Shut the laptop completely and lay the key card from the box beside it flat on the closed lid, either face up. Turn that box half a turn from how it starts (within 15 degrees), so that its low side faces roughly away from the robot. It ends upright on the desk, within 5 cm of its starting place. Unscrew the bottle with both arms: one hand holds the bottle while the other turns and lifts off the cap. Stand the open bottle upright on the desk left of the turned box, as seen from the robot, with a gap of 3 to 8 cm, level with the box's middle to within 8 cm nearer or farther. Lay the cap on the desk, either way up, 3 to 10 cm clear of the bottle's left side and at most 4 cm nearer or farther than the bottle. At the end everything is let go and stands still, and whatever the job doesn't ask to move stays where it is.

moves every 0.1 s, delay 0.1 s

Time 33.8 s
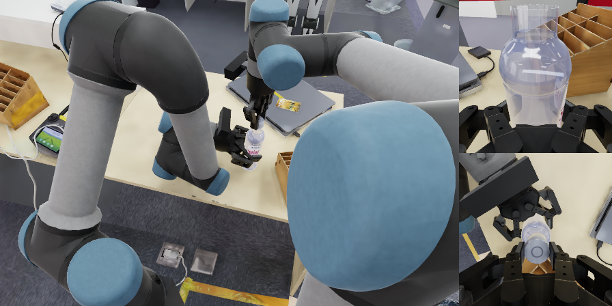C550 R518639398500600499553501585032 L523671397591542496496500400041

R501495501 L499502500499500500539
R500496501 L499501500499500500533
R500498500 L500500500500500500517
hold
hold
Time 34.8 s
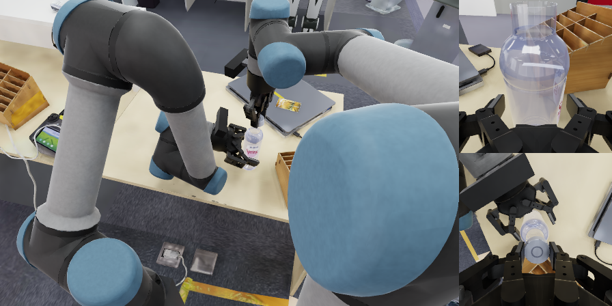C550 R517638398500600500553500585032 L518670398590543496496500400080

R447500511500489500490 L416466496500497505500
R433502514500485500490 L407459490499495509500
R423505515499483500490 L402454486499493512500
R429526514499480500490 L399451482499492514500
R438547512499478500490 L397450479499492516500
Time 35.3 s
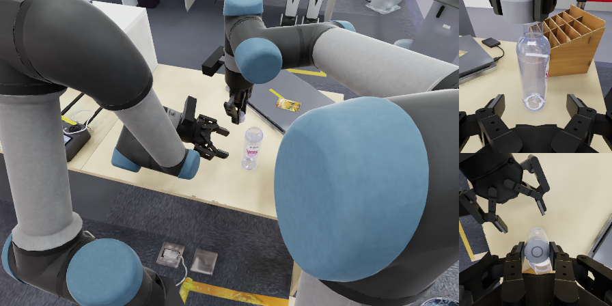C550 R500638402500600501541500591032 L492660397587550500500499400080

R457571508499479500490 L396450478499492517500
R474589504500481500490 L396449476499492517500
R486599502500487500490 L400451477499492516500
R493604499500491500490 L404452478500492515500
R497591498499495500490 L422460482500494513500
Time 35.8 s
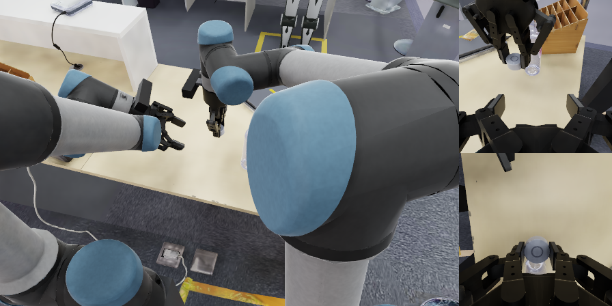C550 R490660405500600501524499597032 L461645391576564506509499400080

R498577497 L438467485500495510500
R499559496 L459477490500497507500
R499545496 L476485494500498504500
R499536496 L487491497
R499530497 L494495499
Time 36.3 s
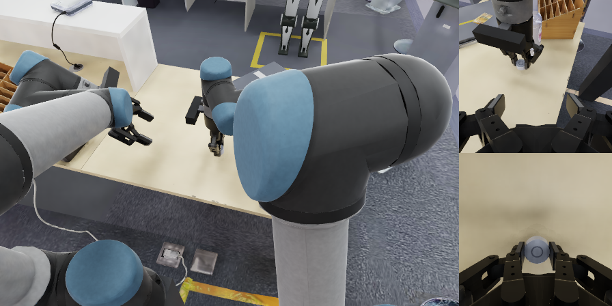C550 R490679405500600501521499598032 L447638388570571509513499401080

R499522497 L497496500
R499516497 L498497500
R499511497499500500518 L499497500
R499508497499500500518 L499498500
R499506497499500500518 L499498500
